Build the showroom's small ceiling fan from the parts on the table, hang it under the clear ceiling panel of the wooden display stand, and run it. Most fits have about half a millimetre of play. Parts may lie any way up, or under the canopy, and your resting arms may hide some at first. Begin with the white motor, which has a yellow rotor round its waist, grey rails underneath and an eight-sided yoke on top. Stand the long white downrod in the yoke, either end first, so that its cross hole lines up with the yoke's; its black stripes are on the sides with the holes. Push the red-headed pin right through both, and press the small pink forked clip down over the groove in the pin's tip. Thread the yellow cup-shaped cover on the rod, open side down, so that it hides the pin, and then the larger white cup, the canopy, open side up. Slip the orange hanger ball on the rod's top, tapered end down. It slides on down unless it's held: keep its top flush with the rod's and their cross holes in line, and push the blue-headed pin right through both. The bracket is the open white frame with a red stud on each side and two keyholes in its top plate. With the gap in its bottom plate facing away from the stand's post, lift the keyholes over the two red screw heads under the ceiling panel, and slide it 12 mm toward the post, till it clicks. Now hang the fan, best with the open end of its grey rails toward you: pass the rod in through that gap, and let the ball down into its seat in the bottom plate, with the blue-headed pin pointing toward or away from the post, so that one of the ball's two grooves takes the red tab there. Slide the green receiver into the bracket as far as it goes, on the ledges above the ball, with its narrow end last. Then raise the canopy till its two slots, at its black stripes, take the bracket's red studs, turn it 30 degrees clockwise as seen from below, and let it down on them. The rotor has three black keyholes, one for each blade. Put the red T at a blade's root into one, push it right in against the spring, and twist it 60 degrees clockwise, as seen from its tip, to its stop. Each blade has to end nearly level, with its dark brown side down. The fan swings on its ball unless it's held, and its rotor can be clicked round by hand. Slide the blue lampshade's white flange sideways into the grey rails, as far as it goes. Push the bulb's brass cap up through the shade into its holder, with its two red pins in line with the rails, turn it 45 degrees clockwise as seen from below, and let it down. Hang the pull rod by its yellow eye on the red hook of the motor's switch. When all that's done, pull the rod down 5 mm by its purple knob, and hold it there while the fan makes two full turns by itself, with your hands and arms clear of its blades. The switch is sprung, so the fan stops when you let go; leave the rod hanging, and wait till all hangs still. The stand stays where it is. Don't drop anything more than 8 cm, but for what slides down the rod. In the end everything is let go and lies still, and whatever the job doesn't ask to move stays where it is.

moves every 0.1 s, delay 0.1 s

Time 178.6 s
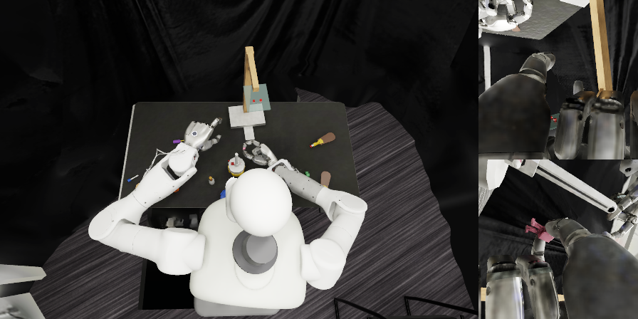C570 R509781367401505511488478403010e607749290 L480738369541574554505439579046e398729270

hold
R498502493504497500493e499504497
R492508476512492500493e496515489
R487515460517489500493e493522483
R490514465513491500493e494517486
R496506485504496500493e498507494
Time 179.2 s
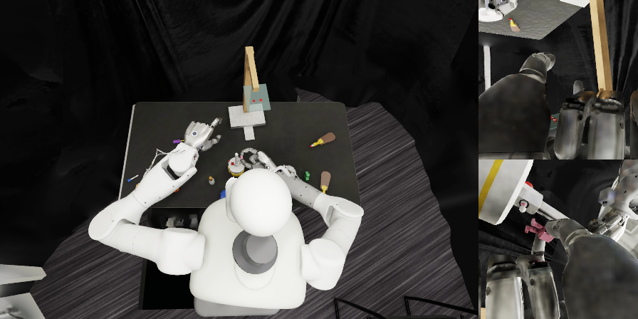C570 R506785356400504500499497400010e606754286 L480738369541574554505439579046e398729270

R499501498
hold
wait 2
L503502498499501499500e501502499
L509510494498505495500e503507497
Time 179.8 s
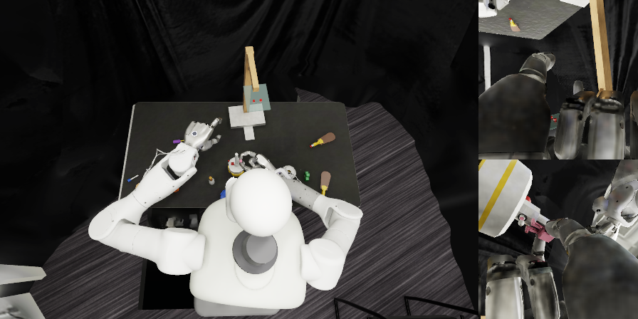C570 R505786354400504498502499400010e605755285 L481738369541574553505440580046e398730270

L517518489496509491500e505514493
L523524483495511487500e508520490
L526527477495513483500e511525485
L526528471496514480500e513527480
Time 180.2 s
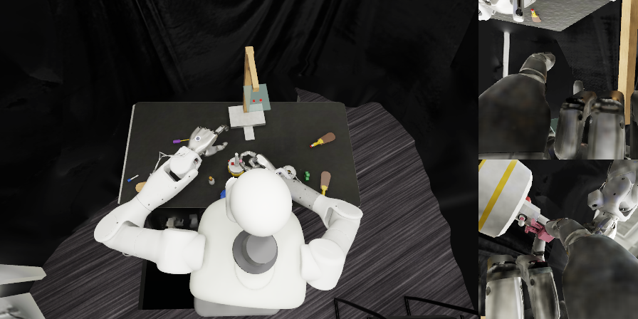C570 R505786354400504498502499400010e605755285 L489746363560568542507443582046e401736267

L523527467497513479500e515528476
L519525464499511479500e517527472
L514522463501508479500e518524469
L510521462502506481500e519521468
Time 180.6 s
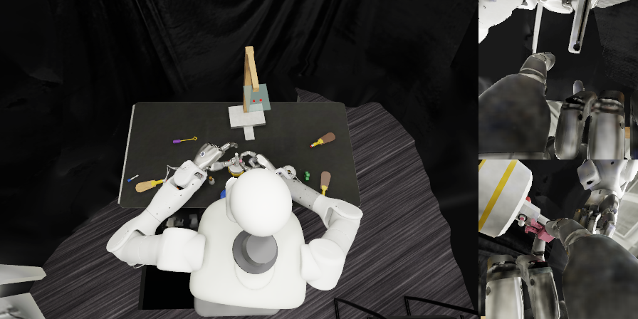C570 R505786354400504498502499400010e605755285 L498758349585545528504442581046e408748256

L507519463503504484500e519517468
L504517466503502487500e517513471
L502514471503500489500e514509475
L501510478502500493500e511506481
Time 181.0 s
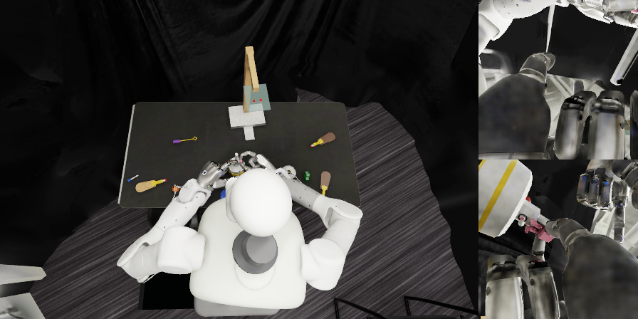C570 R505786354400504498502499400010e605755285 L501766334594523525495437578046e415755244

L501506487501500496500e507503489
L500502495e503501496
hold
hold
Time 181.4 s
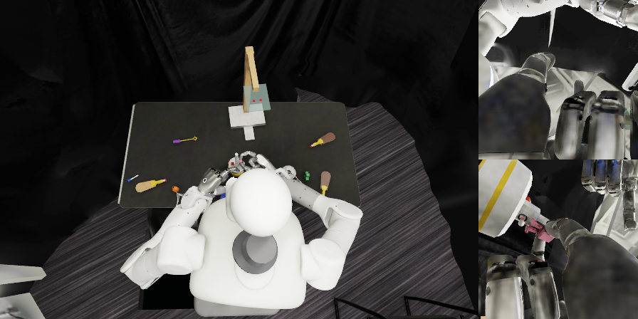C570 R505786354400504498502499400010e605755285 L501768329595517525491436577046e418756239

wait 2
R500501500
R499502500500500502493
R499502500
R499502500
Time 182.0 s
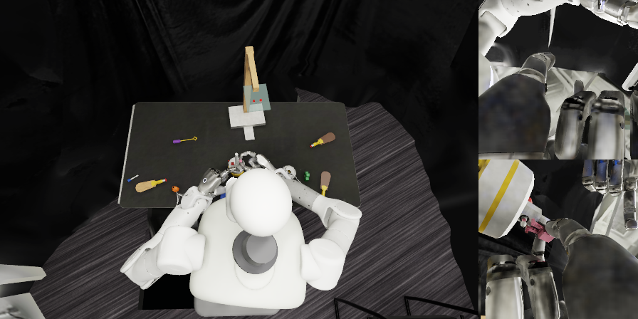C570 R505787355400503498502499400010e605756285 L501768329595517525491436577046e418756239

R499502500e497508493
R500503499e496509492
R500504499
R500502500
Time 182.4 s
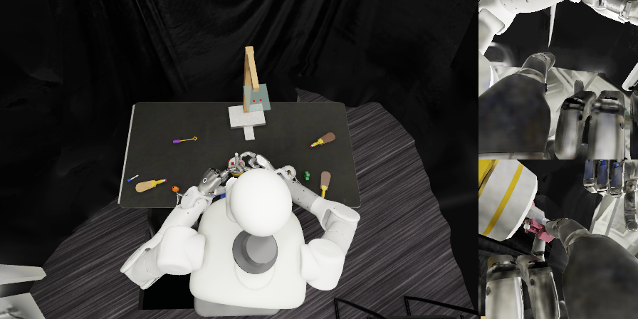C570 R505788354400502498501498400010e604758283 L501768329595517525491436577046e418756239

R500503500
R500503500
R500502500e496507494
R500502499e496508492
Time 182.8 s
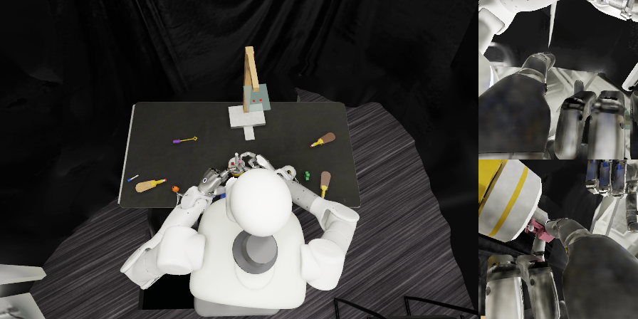C570 R505789355400502498502499400010e603759283 L501768329595517525491436577046e418756239

R499503499
hold
hold
hold
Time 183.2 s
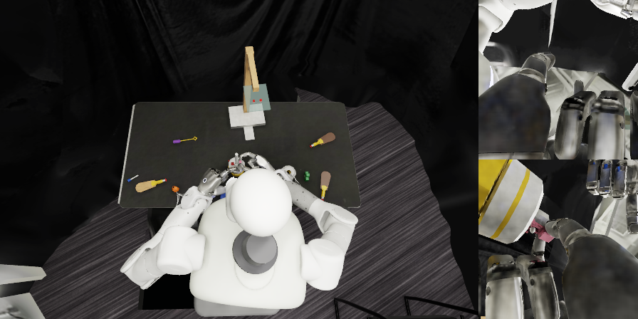C570 R505789355400502498502499400010e602761281 L501768329595517525491436577046e418756239

hold
R500502500
R500502500
R500502500
R500502500e497506494
R500502500e496507493
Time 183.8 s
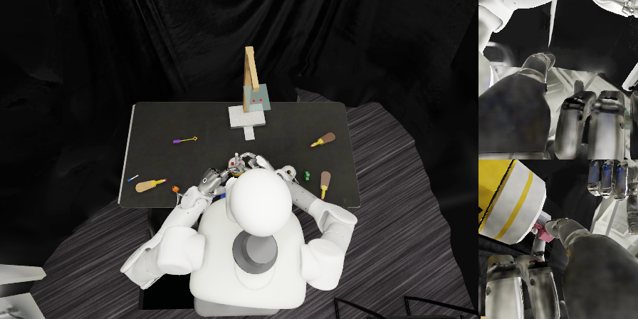C570 R505790355400502498502499400010e601761281 L501768329595517525491436577046e418756239

R500503499
R500502500
hold
hold
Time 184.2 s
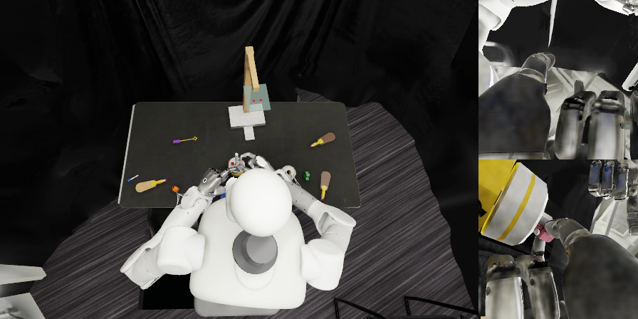C570 R505791355400502498502499400010e601763279 L501768329595517525491436577046e418756239

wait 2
R500501500500500500515
R500501500500500500515
R500501500499500500510
hold
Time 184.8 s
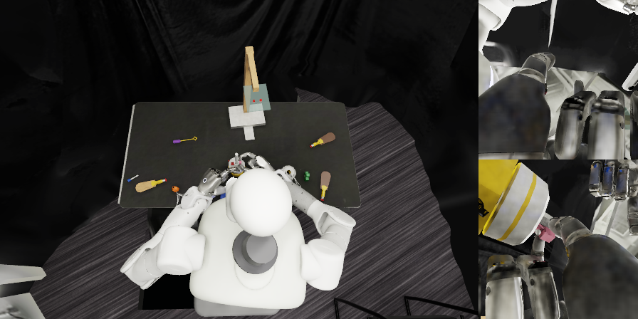C570 R505791355400502498502498400019e600763279 L501768329595517525491436577046e418756239

hold
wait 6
R503494500
R506489500
R507488501
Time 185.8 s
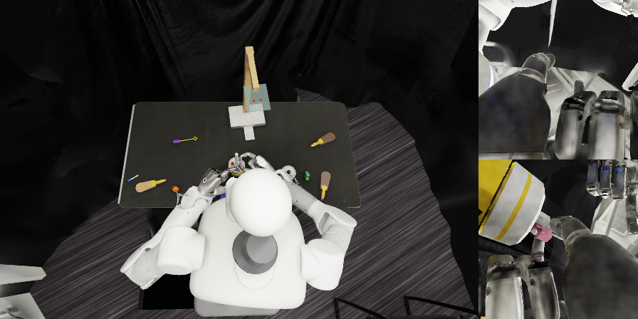C570 R505790354400502498502498400020e602762279 L501768329595517525491436577046e418756239

R506488500
R507488500
R506490501e504500493
R504493501500501500540e502502493
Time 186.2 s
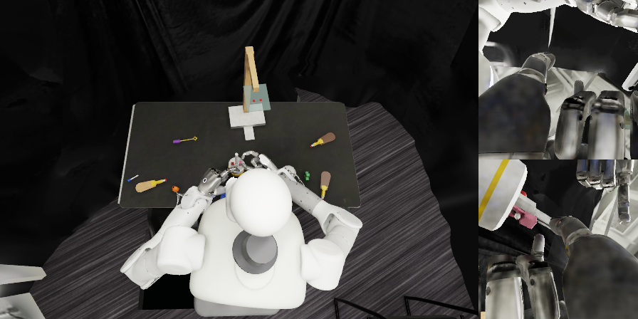C570 R508784354400502498502498400020e605760278 L501768329595517525491436577046e418756239

R503495500500500500540
R503497501501500500540
R501499500500500500536
R500499500500500500522
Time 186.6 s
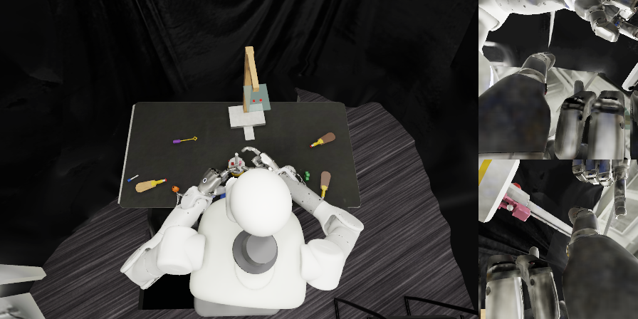C570 R509782355400502498502498400078e606761277 L501768329595517525491436577046e418756239

R500500501500500500507
hold
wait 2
R501500498501499498500e502498500
R502501493504495492500e509492503
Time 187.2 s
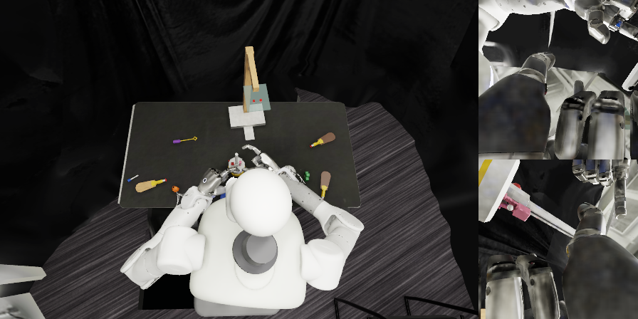C570 R509782354400502498502498400091e607760277 L501768329595517525491436577046e418756239

R507505487508490485500e516483505
R514509484511487479500e521477505
R523514482512486473500e525471504
R533519483512487470500e527467501
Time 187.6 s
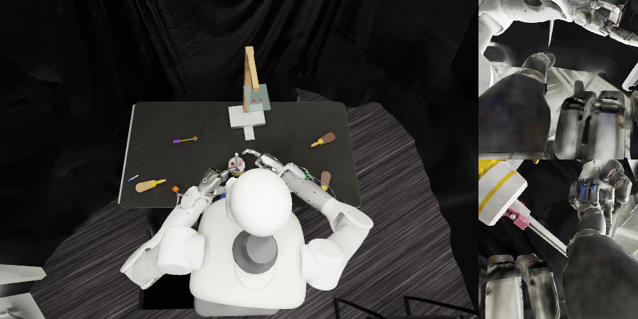C570 R514785348406529484520510402091e614752278 L501768329595517525491436577046e418756239

R543522486511488468500e526466497
R549521489510490469500e524467493
R551518492509493472500e521470490
R548515495508495475500e517475489
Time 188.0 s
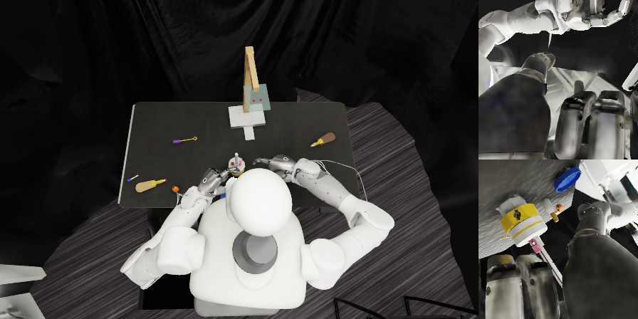C570 R533793343434572478542512410091e624739278 L501768329595517525491436577046e418756239

R539510498506497481500e512482491
R523505499503499490500e507490494
R509502500501500496500e502496497
R502500500
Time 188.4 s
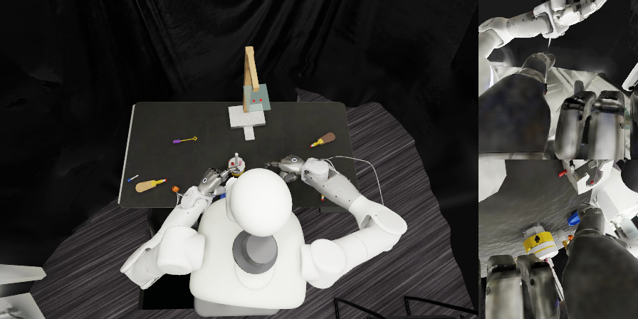C570 R546797342453586482548509413091e629732274 L501768329595517525491436577046e418756239

hold
hold
hold
R506504502501500496500e501498500
R521510506505499486500e502493500
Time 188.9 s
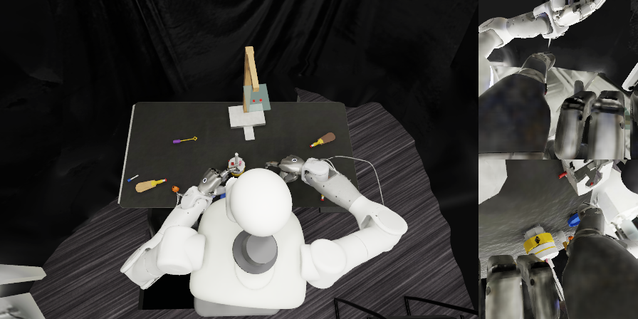C570 R547797342454587483548508413091e629731274 L501768329595517525491436577046e418756239

R538513512509498475500e504488500
R547510517512499470500e505486500
R545504519512500473500e504487499
R531500514508500483500e503492499
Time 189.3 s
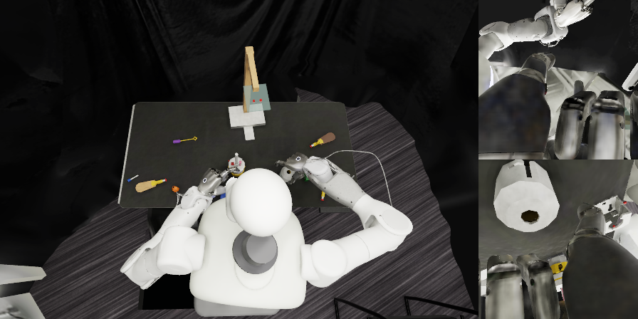C570 R563801348490599497552503415091e631727274 L501768329595517525491436577046e418756239

R512499505503500494500e501497499
R502500500
hold
hold
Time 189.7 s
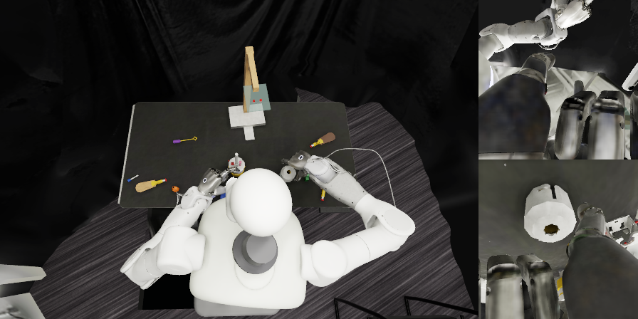C570 R568801351500600502552502415091e631725274 L501768329595517525491436577046e418756239

hold
R500506500
R500512500
R499514500500499501500
R499509500
R499509499
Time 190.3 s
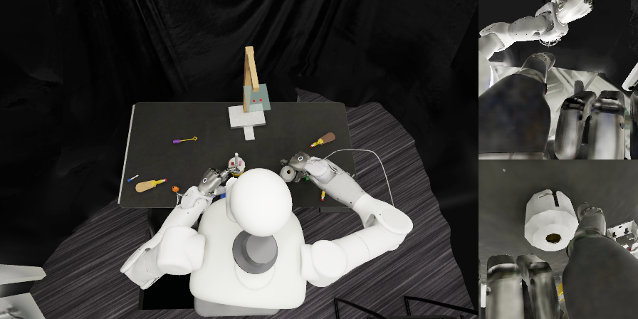C570 R568805351499600502552502415091e630726275 L501768329595517525491436577046e418756239

R499512500
R499508500500499500492
R499503500500499500492
R499503500500500500488
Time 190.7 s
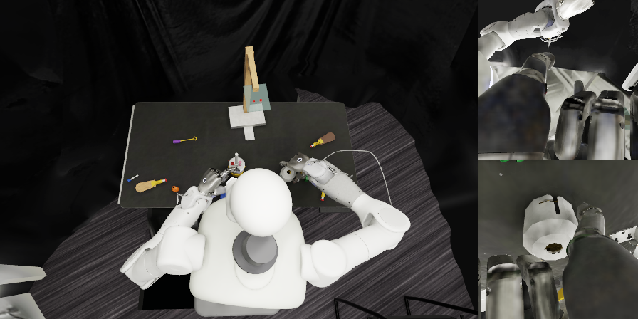C570 R568809351499600502553502415088e630727276 L501768329595517525491436577046e418756239

R499503500500500500491
R500501500501500500460
R500500500501500500460
R500500500500500500460
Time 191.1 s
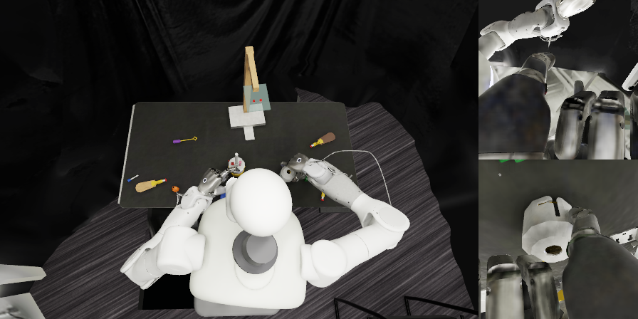C570 R568810351500600503553502415071e630728276 L501768329595517525491436577046e418756239

R500500500500499500460
R499500500500499500460
R500494500
R500488500
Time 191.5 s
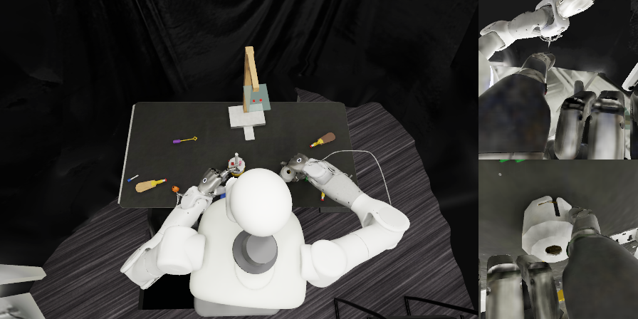C570 R568809351500600503553502415071e630727276 L501768329595517525491436577046e418756239

R500486500
R500487500
R500486500
R500487500
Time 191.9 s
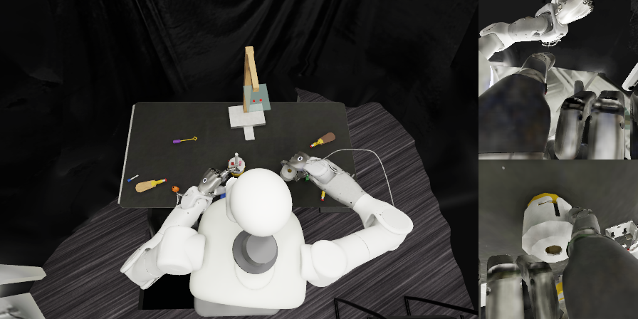C570 R568804351500600503553502415071e631726275 L501768329595517525491436577046e418756239

R500487500
R500486500
R500486500
R500486500
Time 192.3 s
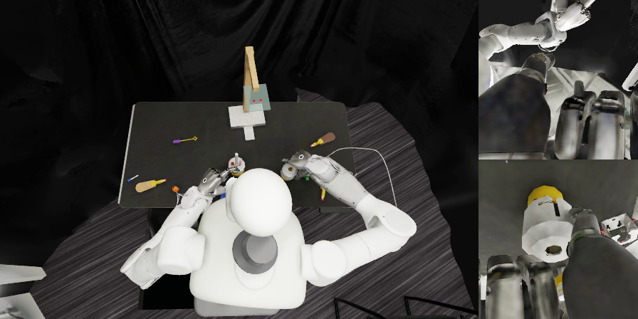C570 R568798351500600503553502415071e632724274 L501768329595517525491436577046e418756239

R500486500
R500487500
R500493500
hold
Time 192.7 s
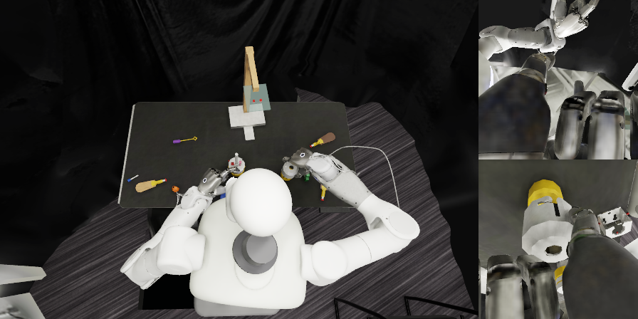C570 R568793351500600503553502415071e633722272 L501768329595517525491436577046e418756239

hold
hold
R503492506500504504490e501499497
R509472517502513511490e504497489
R514458524504519516490e506495484
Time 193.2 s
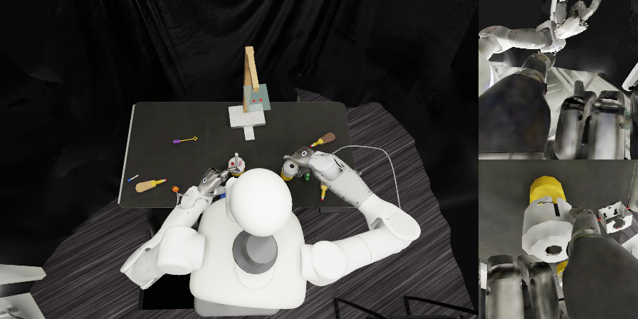C570 R569789353494600503548505412071e633722271 L501768329595517525491436577046e418756239

R513466519504515512490e505495487
R507485508502506504490e502498494
R501497501
hold
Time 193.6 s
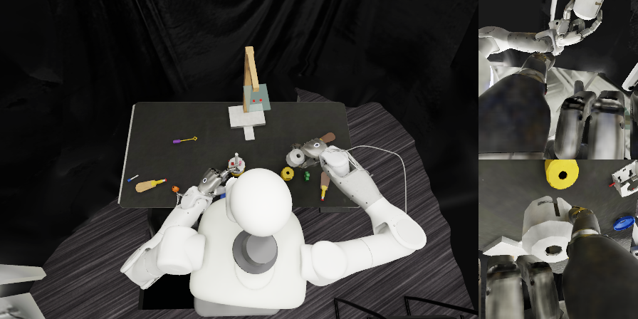C570 R573778359482598509532514406071e635720267 L501768329595517525491436577046e418756239

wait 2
R497500500500500502490e500501501
R488499498498499505490e499503503
R477498496496499509490e497505506
R466497493495498513490e496508508
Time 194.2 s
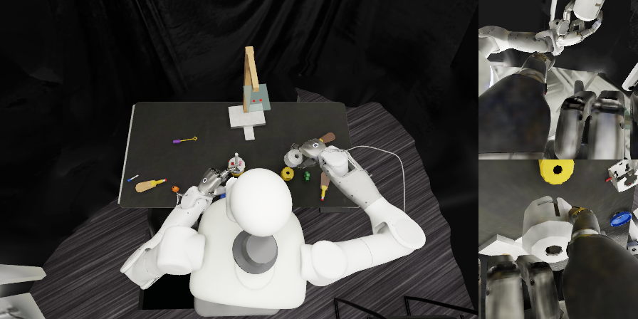C570 R569778358476597506532513406071e634722268 L501768329595517525491436577046e418756239

R457493492493498517490e495510510
R450490490491498521490e493513511
R447486488490498523490e492516511
R445481486488499526490e491518511
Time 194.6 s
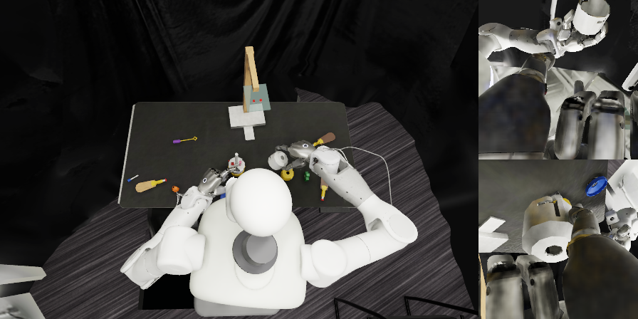C570 R550774353450586493531510405071e632726272 L501768329595517525491436577046e418756239

R446476486486499528490e489520510
R449471487485499528490e488522509
R453467488484500529490e487523507
R460465491483501530490e486524505
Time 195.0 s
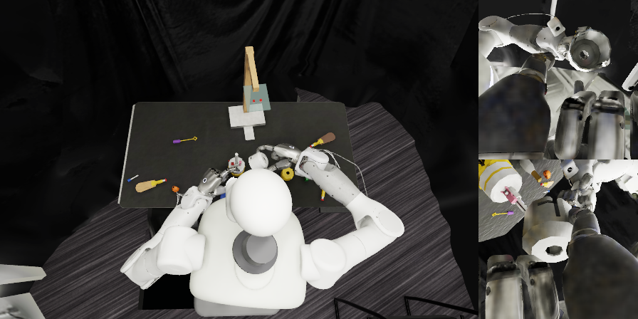C570 R527763347420554475529500404071e627735276 L501768329595517525491436577046e418756239

R467464494483501529490e485525503
R475464497483501528490e485524501
R482466500483502527490e485522499
R489469503484502525490e486521498
